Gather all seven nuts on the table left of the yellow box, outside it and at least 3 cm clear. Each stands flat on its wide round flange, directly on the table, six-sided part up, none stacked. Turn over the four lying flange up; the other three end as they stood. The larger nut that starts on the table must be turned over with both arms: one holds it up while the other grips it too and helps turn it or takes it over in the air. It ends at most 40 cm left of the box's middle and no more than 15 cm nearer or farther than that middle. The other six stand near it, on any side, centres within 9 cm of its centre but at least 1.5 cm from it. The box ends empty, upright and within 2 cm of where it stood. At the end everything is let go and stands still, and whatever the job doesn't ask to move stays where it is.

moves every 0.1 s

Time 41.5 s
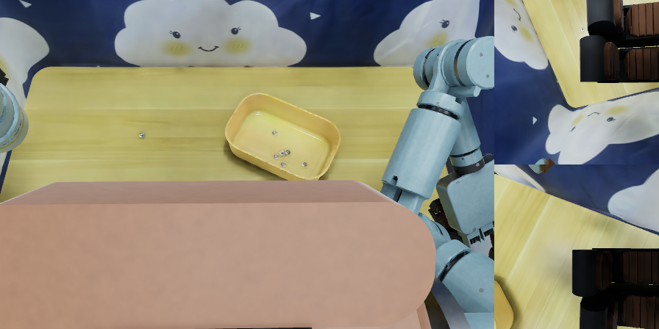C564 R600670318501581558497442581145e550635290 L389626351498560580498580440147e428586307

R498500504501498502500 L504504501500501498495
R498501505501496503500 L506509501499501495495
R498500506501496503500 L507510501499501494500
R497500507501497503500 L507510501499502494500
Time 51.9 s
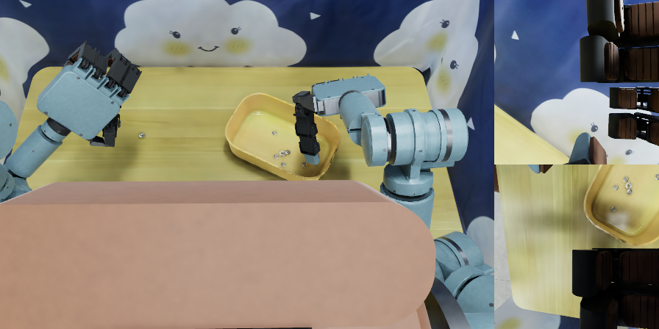C564 R537667345507583444455453425145e560654279 L438656373483549586545427551020e397610316

R491509491498497496500 L494502503497496498500
R492508491498498497500e502502500 L494502502497497498500
R493508492498498497500e504502502 L494502502497498498500
R495507494499498496500 L494502502498498498500
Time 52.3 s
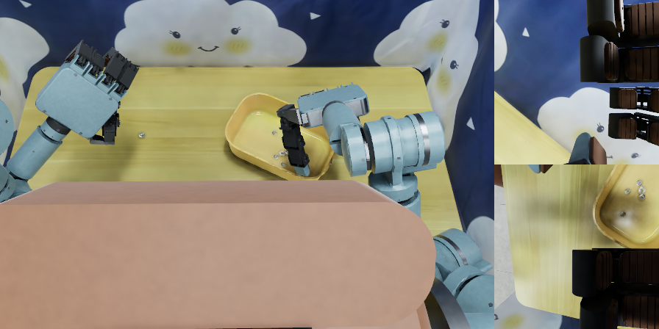C564 R532670341514581442456453424145e559655278 L437658374482554582540428556020e397609316

R495507494499499497500 L495502502498497499500
R495507494498499498500 L495501502498497499500
R496506495 L495501502498498498500
R497506496499499497500 L496502502
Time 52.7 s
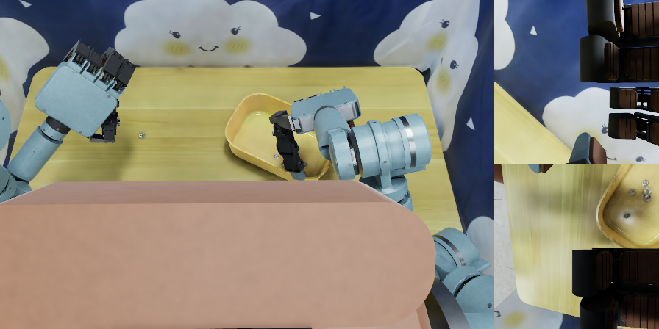C564 R530672339519579442456454423145e559655278 L435659375480557580537429560020e396609316

R498506495499499496500e504501504 L496502502498498499500
R498505495499500497500e505501505 L496501502497498499500
R499504497500500497500 L496501501498498499500
R499504497500499498500 L496501501
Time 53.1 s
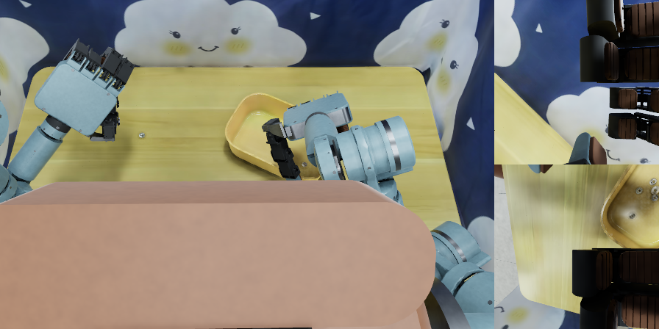C564 R529673338523578442455456422145e559655279 L435660375480561577534431564020e396609317

R499504497499499498500 L497501501499499499500
R499505497 L497501502498498499500
R499504497500500499500 L497501502
R499504497500500498500 L497500501499499499500
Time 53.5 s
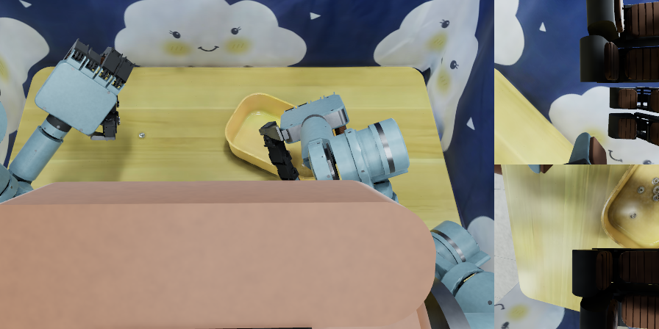C564 R529674337526578443455457422145e559655279 L434660376479563575532432566020e396609317

R499504497e504500505 L496501501
R499503497499500499500e505500506 L497501501
R501502499 L497500501499499500500
R500503498499500499500 L497500501
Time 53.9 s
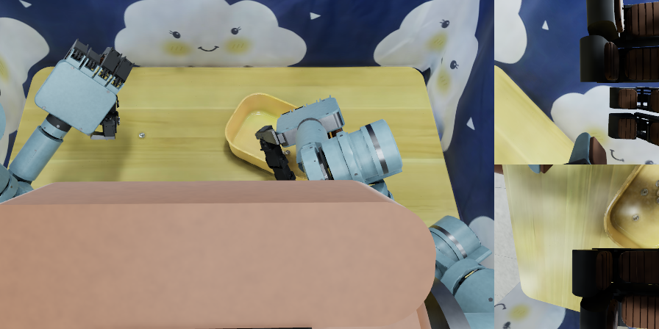C564 R527675336527577442455457422145e560654280 L434661376479564574531433567020e395608317

R500504498499500498500 L497500501500499499500
R500503498 L497501501499499499500
R499503497 L497501501
R499503497500500499500 L497500501499499500500
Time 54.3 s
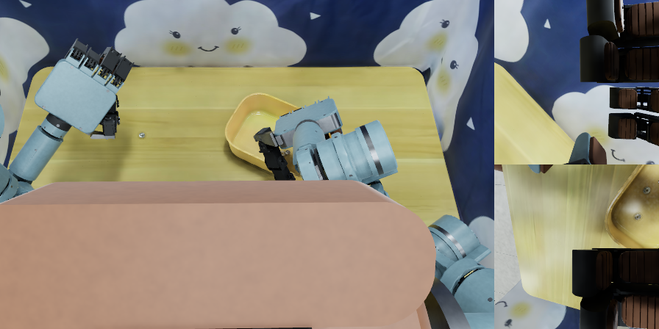C564 R527675335530576443454459421145e560654280 L434661376479565573530434568020e395608317

R500503498e504500505 L497500501
R500503498499500499500e504499506 L497500501500499500500
R501503499500500498500 L497501500500498499500
R500503498 L498501500
